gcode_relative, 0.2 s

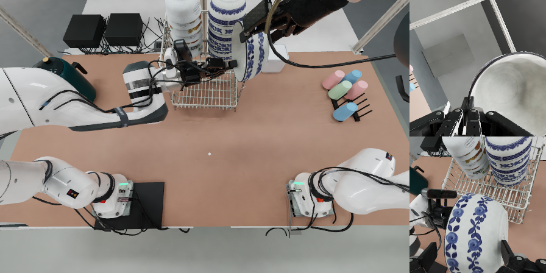R 301 -104 657, 37 40 -84, 32 -90 -29, 89. L 350 -72 532, 8 -98 19, -41 14 90, 5. Camera -55 18 936, 36 1 -93, -1 -100 -2

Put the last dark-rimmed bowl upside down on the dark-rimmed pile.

T1 G91 G1 X0.2 Y0.4 Z-0.4 A0.0 B0.0 C0.0 S89.6
T2 G91 G1 X0.0 Y0.0 Z0.0 A0.0 B0.0 C0.0 S0.0
